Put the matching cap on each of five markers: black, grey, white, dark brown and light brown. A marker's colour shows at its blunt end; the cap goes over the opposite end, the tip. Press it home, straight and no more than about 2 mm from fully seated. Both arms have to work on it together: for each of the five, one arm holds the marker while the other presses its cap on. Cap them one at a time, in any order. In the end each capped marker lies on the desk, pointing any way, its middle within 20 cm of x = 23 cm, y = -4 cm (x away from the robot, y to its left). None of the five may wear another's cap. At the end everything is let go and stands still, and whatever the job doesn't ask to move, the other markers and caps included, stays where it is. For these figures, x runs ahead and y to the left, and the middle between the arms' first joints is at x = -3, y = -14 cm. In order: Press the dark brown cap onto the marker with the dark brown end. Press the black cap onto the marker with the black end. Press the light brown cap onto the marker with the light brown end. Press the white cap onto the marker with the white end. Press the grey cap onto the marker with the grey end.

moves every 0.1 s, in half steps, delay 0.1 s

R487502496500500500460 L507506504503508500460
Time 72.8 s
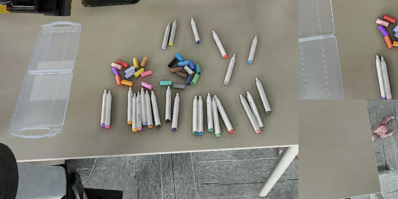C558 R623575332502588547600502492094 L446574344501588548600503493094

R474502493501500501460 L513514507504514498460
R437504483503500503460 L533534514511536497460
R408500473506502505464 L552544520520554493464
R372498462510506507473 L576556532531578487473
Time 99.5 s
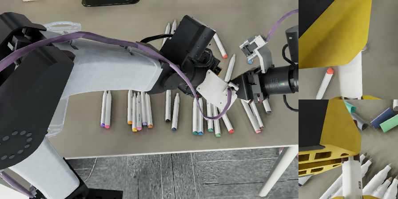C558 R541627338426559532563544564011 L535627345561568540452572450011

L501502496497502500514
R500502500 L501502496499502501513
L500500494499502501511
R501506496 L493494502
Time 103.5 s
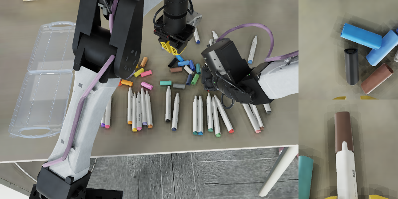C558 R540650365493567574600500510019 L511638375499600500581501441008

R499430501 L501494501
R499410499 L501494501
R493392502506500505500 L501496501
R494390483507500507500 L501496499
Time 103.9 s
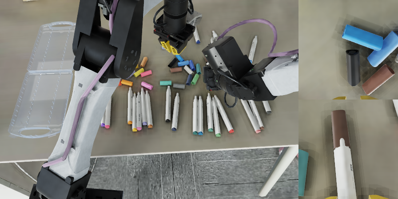C558 R541644364494569572600499509019 L511638376499600500581501441008

R495398461506500505500
R501396428504498504500
R510398400
R517408399
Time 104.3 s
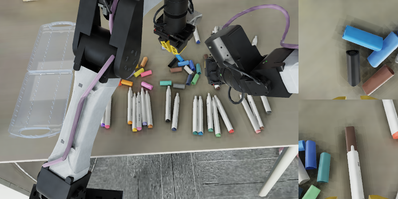C558 R539628352491567574599501512019 L511638376499600500581501441008

R517418413
R520446445
R521470468499506499500
R519486485499506499500
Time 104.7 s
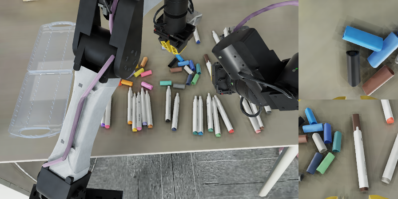C558 R540620344491566574599501512019 L511638376499600500581501441008

R514488491
R508482494
R506480497 L500496500
R503478500 L500494500
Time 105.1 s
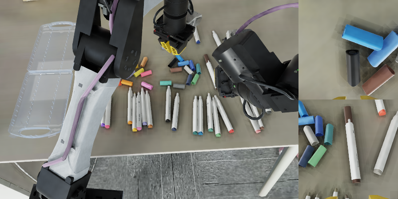C558 R541621343493568573599499510019 L511638375499600500581501441008

R503478500 L500494500
R503480500 L500496500
R501484501 L500494500
R500494500 L501494501
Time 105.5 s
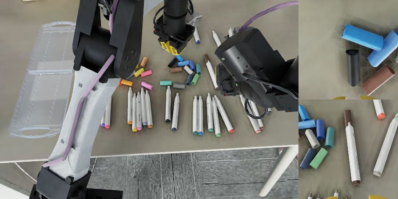C558 R542619343492566574599501510019 L511638375499600500581501441008

L501494501
L501494501
L500494503
L500496503
hold
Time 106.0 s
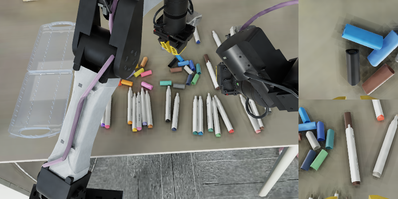C558 R542618343492566574600501510019 L511638376499600500581501441008

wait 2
R488502495 L501502501
R477504487500502500500 L501506499
R445508466499506499500 L500518500500498500500
R419512453497512500500 L500530500
R387516434497518500500 L500548497
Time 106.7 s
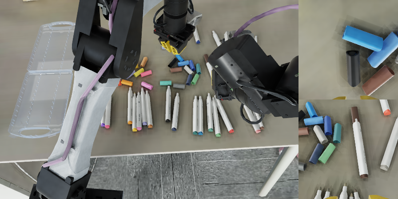C558 R531619336492567574599501510019 L511640376499600500581501441008

R378522420497524500500 L500558497
R390524421499528499500 L501560501
R408524426498530496500 L503556506
R448520450500528494500 L505548507
